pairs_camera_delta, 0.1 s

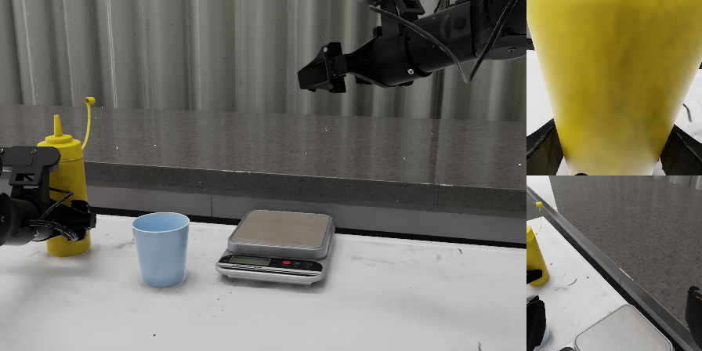R 91 -125 708, -64 9 77, 75 -16 64, 98. L -292 66 836, 10 12 99, 99 2 -10, 62. Camera 336, 0 -96 -27

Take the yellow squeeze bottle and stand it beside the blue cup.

R: position x=+0 y=+0 z=+0 grip=+1 | L: position x=+5 y=+5 z=-2 rotation rx=+0.1 ry=+1.7 rz=+1.1 grip=-10
